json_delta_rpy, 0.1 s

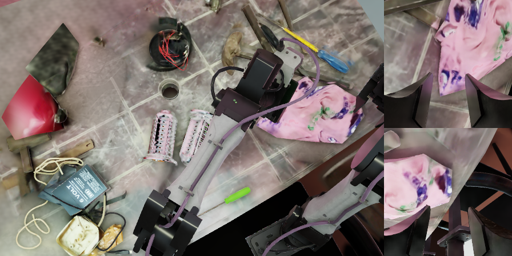R 158 -513 75, -1 0 -100, -91 -40 1, 55. L 286 -331 73, 8 -69 -72, -90 -36 25, 46. Camera 106 -20 985, 22 -12 -97, -46 -89 0

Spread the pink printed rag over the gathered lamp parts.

{"right": {"position": {"x": -0.8, "y": 0.7, "z": -12.1}, "rotation": {"roll": 0.2, "pitch": 0.1, "yaw": 0.0}, "grip": 0.62}, "left": {"position": {"x": -0.2, "y": 0.0, "z": -10.3}, "rotation": {"roll": 0.3, "pitch": 0.0, "yaw": 0.0}}}
